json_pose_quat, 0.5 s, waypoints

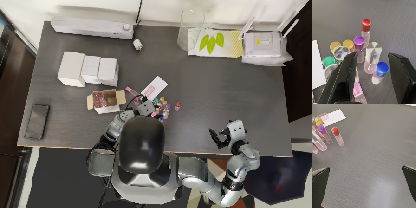R 174 -265 187, 71 38 -59, 42 -90 -8, 82. L 233 -26 115, 36 -80 -48, -90 -43 3, 35. Camera -27 -22 1052, 30 1 -95, 8 -100 1
{"right": {"position": [0.174, -0.265, 0.187], "rotation": [0.131, -0.873, -0.178, -0.435], "gripper": 0.082}, "left": {"position": [0.233, -0.026, 0.115], "rotation": [0.286, 0.731, -0.451, 0.425], "gripper": 0.035}}

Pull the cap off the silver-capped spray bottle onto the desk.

{"left": {"position": [0.235, -0.029, 0.121], "rotation": [0.284, 0.724, -0.457, 0.432]}}
